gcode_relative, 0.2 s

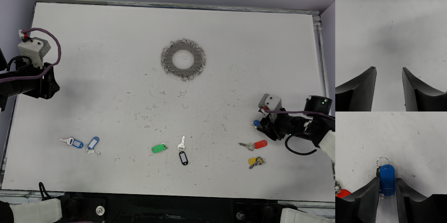R 296 -310 18, 32 51 -79, 84 -54 -1, 23. L 381 388 119, 54 -15 -83, -27 -96 0, 41. Camera 158 17 767, 22 0 -97, 4 -100 1

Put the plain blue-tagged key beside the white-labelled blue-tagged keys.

T1 G91 G1 X-3.2 Y24.8 Z21.6 A0.4 B0.3 C0.9 S0.0
T2 G91 G1 X0.0 Y0.0 Z0.0 A0.0 B0.0 C0.0 S41.8
